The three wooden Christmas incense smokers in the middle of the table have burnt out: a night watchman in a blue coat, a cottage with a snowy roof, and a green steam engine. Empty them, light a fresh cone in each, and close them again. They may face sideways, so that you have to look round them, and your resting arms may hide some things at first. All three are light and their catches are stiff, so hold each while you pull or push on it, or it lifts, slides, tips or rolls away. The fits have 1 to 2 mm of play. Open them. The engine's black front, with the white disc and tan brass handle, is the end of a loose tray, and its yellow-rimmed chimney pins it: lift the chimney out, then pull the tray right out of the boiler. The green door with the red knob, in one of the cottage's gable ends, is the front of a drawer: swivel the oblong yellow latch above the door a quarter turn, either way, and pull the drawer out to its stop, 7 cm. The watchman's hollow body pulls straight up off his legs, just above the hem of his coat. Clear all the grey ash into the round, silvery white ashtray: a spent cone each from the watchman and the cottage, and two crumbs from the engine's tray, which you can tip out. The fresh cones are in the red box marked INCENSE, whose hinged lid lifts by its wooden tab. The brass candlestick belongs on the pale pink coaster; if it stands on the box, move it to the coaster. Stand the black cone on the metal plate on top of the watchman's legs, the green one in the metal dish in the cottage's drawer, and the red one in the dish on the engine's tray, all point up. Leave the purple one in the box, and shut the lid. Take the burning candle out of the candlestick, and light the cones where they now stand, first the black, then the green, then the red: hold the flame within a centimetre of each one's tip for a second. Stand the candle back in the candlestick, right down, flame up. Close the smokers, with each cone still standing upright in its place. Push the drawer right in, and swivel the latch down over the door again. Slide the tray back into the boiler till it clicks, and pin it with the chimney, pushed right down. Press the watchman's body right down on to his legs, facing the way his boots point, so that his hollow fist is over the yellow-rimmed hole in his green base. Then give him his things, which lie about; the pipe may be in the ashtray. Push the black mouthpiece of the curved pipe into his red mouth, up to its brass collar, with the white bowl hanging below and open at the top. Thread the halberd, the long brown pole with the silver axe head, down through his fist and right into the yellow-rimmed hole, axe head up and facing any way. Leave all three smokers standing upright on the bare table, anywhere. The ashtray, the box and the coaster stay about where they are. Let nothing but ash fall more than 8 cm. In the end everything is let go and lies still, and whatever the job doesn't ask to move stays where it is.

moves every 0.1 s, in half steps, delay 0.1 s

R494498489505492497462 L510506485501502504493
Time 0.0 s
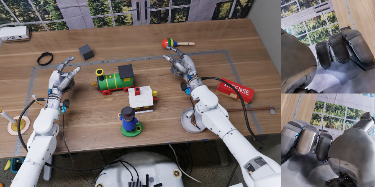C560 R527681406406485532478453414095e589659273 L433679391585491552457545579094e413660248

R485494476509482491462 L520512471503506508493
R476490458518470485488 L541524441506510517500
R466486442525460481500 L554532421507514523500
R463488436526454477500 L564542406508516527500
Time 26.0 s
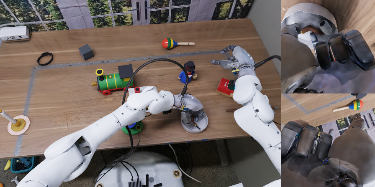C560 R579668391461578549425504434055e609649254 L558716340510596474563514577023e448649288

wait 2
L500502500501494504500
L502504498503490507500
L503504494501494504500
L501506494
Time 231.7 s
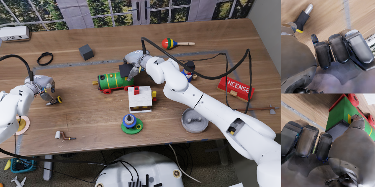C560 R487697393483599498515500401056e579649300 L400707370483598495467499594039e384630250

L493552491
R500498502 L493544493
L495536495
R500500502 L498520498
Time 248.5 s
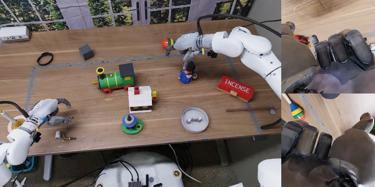C560 R546682398497600498552500415091e609624299 L421703343525596514469494595045e381623221

R577482524503492494500 L445516431477528545500e495468477
R558486521503498496500 L452508444481522536500
R526488514 L465502464488514527500
R512492512 L477498478491510519500e505512482
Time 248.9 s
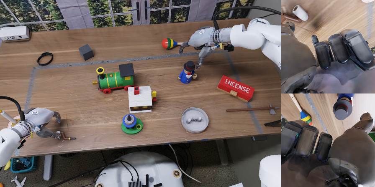C560 R557680400500600499556499417091e609620302 L412707331500600498485502599045e379614219

R505494509 L491498491497506510500e506520485
R505494509 L499490508
R503494508 L502488510
R503492508 L501490508
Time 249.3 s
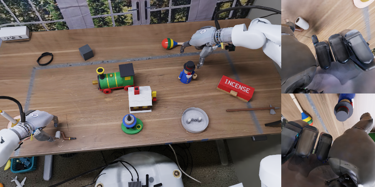C560 R558680401500600499556499417091e609620302 L410708328493600494488505599045e380616217

R503492508 L501492508
R505492509 L499492508
R505492507 L499494508
R503494507 L499494508
R503494507 L499492508
R505494507 L499492508
R505494507 L499492508
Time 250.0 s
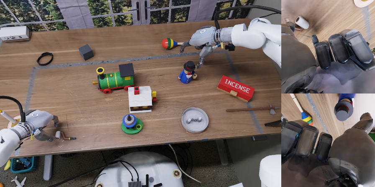C560 R557680401500600499556500417091e609620302 L410708328493600494489505599045e380616217

R505494507 L499492508
R505494507 L499492508
R505494507 L499492508
R503494507 L499494506
R503496505 L499496504
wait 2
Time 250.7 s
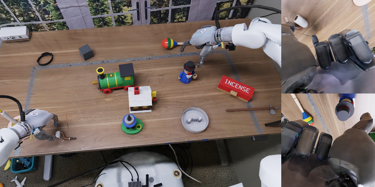C560 R558679401500600500556500417091e609619302 L410707329493600495489504599045e380616217

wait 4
R500498502500500500464
R500498502500500500464
R498500500500500500489
hold
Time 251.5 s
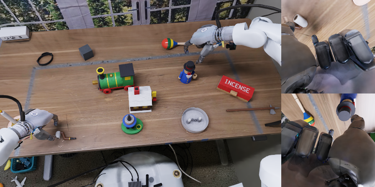C560 R558679402500600500556500417054e609619302 L410707329493600495489504599045e380616217

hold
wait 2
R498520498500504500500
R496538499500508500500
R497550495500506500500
